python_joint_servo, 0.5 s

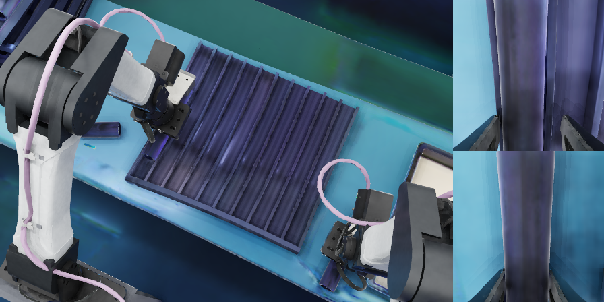R joints 11 129 37 13 3 15, 280 -184 21, 19 -1 -98, -8 -100 -1, 31. L joints 3 130 56 -5 1 3, 363 249 48, 20 0 -98, 0 -100 0, 46. Camera 65 -25 959, 30 14 -94, 43 -90 0
right.servo_j([0.187, 2.252, 0.648, 0.219, 0.044, 0.260])
right.gripper.move(0.031)
left.servo_j([0.052, 2.260, 0.976, -0.084, 0.011, 0.053])
left.gripper.move(0.046)

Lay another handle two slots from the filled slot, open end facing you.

right.servo_j([0.190, 2.131, 0.635, 0.109, 0.046, 0.267])
right.gripper.move(0.021)
left.servo_j([0.054, 2.179, 0.975, -0.175, 0.011, 0.051])
